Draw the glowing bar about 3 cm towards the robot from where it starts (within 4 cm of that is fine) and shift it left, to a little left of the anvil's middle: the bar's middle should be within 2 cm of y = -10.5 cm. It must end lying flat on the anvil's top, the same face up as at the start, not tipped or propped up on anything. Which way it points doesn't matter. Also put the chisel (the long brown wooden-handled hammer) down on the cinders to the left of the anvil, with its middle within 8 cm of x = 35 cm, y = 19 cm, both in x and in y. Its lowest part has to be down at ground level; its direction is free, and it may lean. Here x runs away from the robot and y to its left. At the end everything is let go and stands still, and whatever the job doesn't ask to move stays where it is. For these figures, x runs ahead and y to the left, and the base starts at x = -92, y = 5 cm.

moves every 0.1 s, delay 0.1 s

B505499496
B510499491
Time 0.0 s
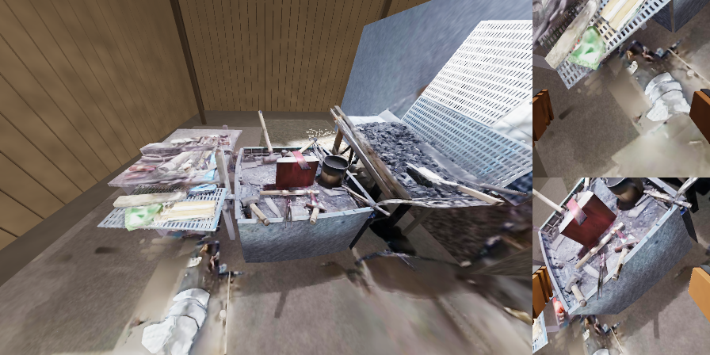C538 R624545293499562578574553459069 L379549284503583556574536443068 E500538

B515498488
B518497486
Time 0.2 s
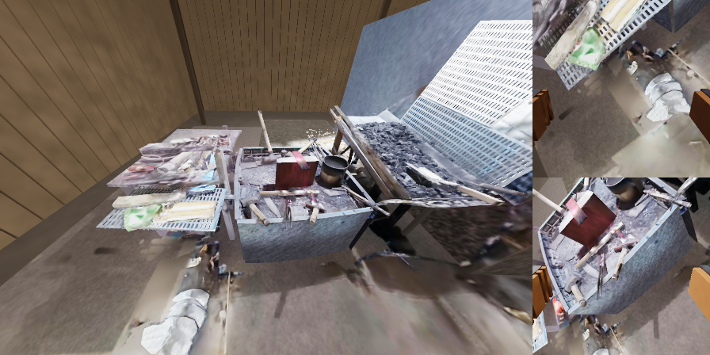C538 R624545293499562578574553459069 L379549284503583556574536443068 E500538

B518496485
B518496485
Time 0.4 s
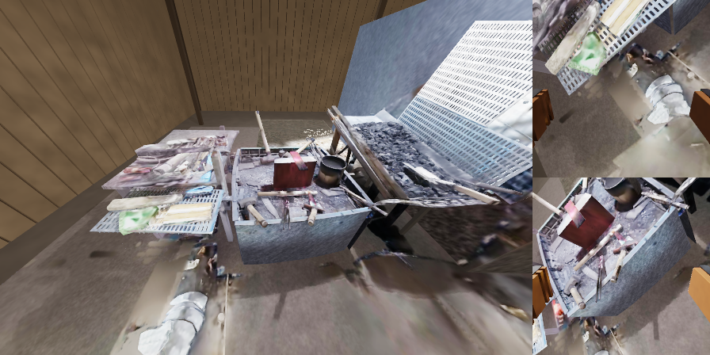C538 R624545293499562578574553459069 L379549284503583556574536443068 E500538

B518496485
B518496485
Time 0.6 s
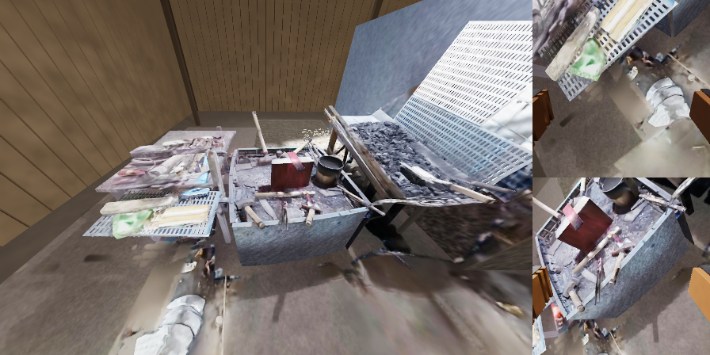C538 R624545293499562578574553459069 L379549284503583556574536443068 E500538

B518496485
B518496484
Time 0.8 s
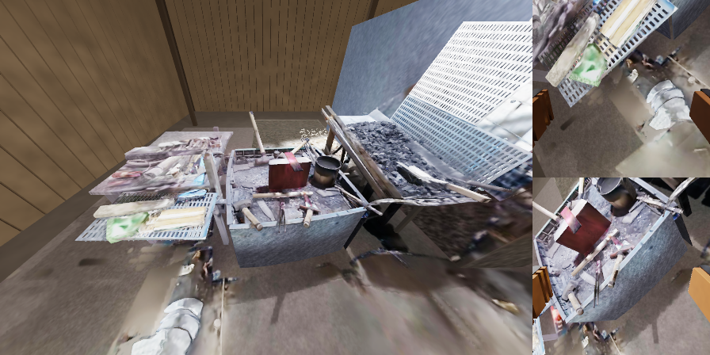C538 R624545293499562578574553459069 L379549284503583556574536443068 E500538

B518496484
B518496484
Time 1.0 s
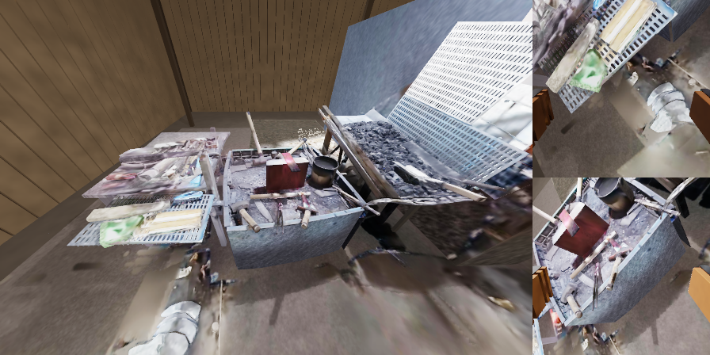C538 R624545293499562578574553459069 L379549284503583556574536443068 E500538

B518496485
B518496485
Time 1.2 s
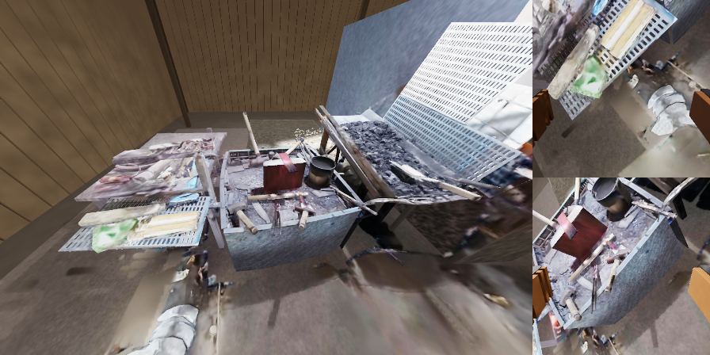C538 R624545293499562578574553459069 L379549284503583556574536443068 E500538

B518496485
B518496485
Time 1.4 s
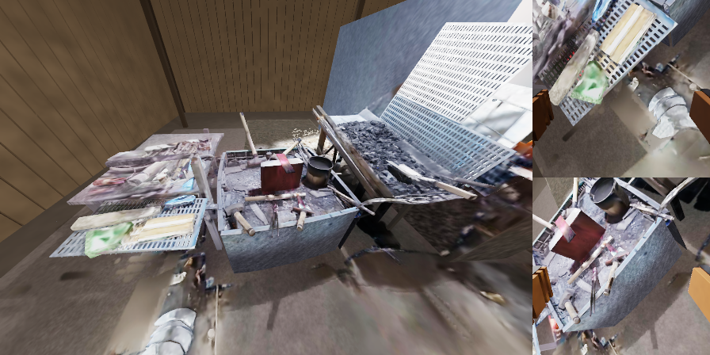C538 R624545293499562578574553459069 L379549284503583556574536443068 E500538

B518496485
B518496485
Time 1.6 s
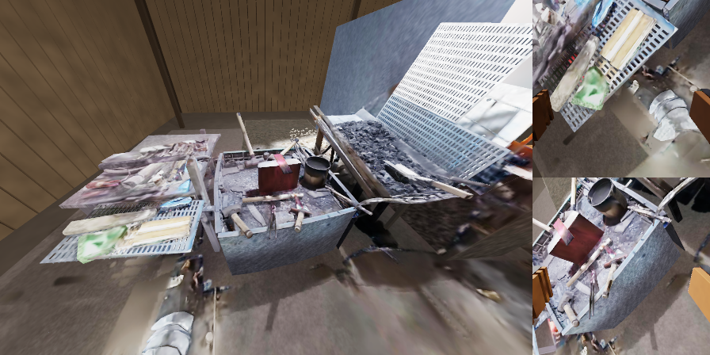C538 R624545293499562578574553459069 L379549284503583556574536443068 E500538

B518496485
B519496485
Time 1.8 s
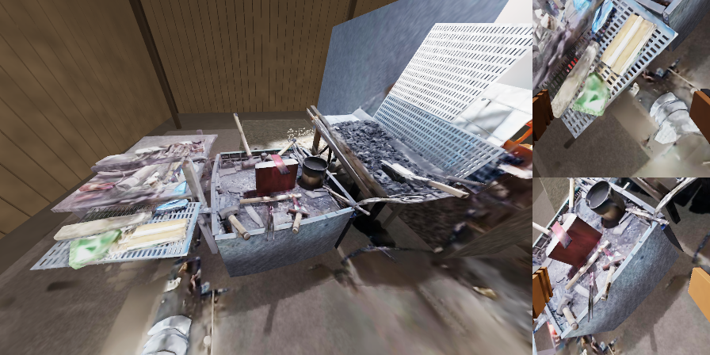C538 R624545293499562578574553459069 L379549284503583556574536443068 E500538

B519496485
B519496485
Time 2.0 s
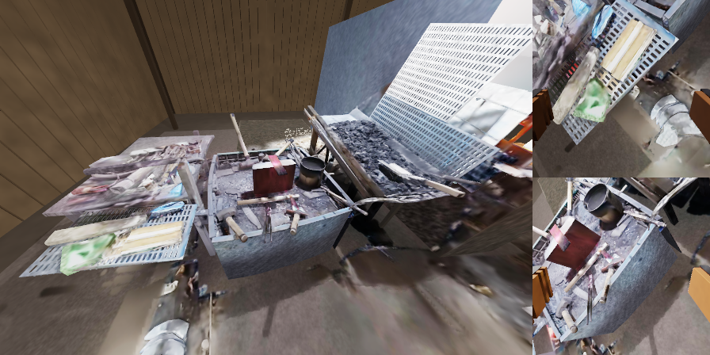C538 R624545293499562578574553459069 L379549284503583556574536443068 E500538

B518496485
B518496485
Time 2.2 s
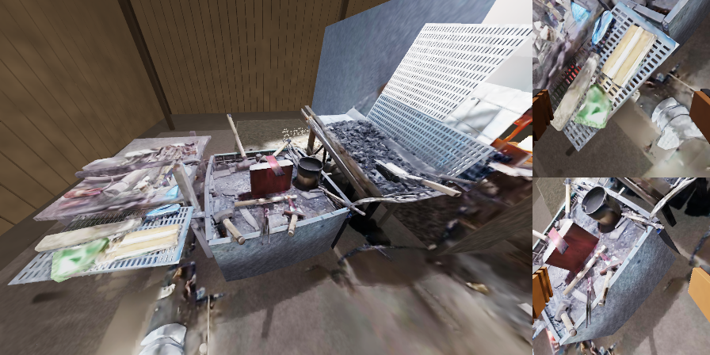C538 R624545293499562578574553459069 L379549284503583556574536443068 E500538

B518497484
B518497484
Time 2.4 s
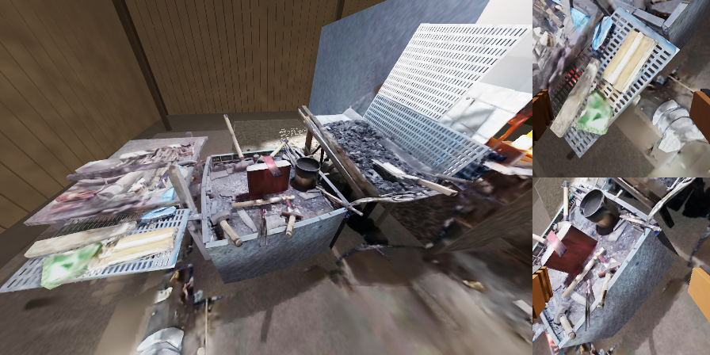C538 R624545293499562578574553459069 L379549284503583556574536443068 E500538

B518497485
B518496485
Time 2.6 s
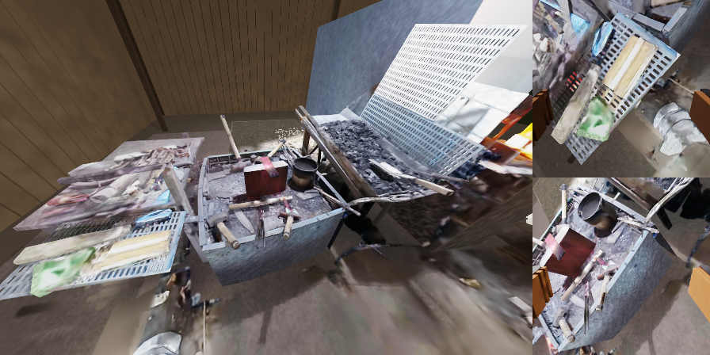C538 R624545293499562578574553459069 L379549284503583556574536443068 E500538

B518496485
B518496485
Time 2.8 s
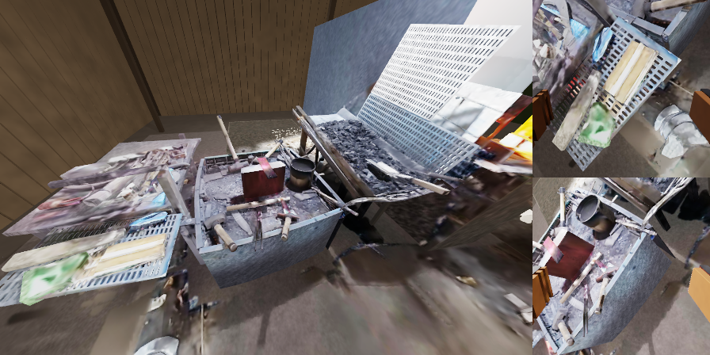C538 R624545293499562578574553459069 L379549284503583556574536443068 E500538

B518496485
B518496485
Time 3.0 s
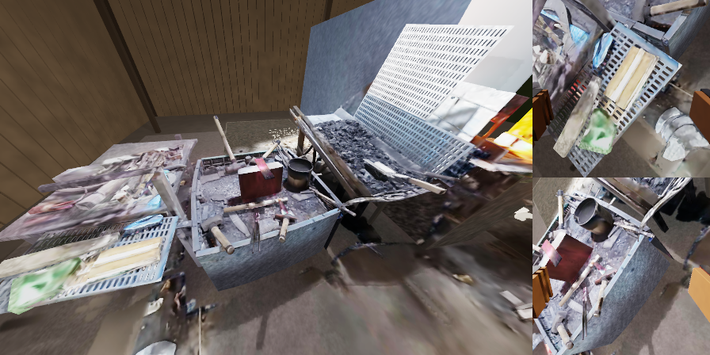C538 R624545293499562578574553459069 L379549284503583556574536443068 E500538

B519496485
B519496485
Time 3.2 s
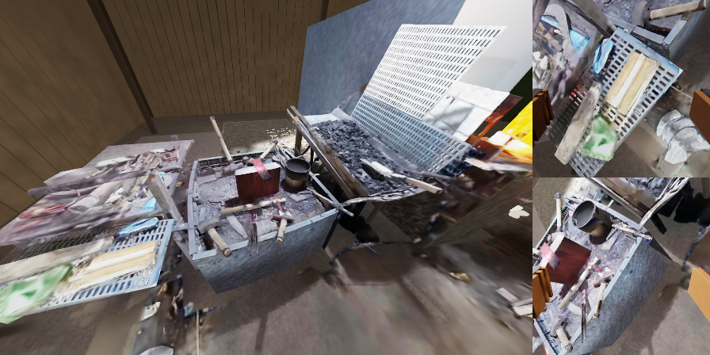C538 R624545293499562578574553459069 L379549284503583556574536443068 E500538

B519496484
B518496484
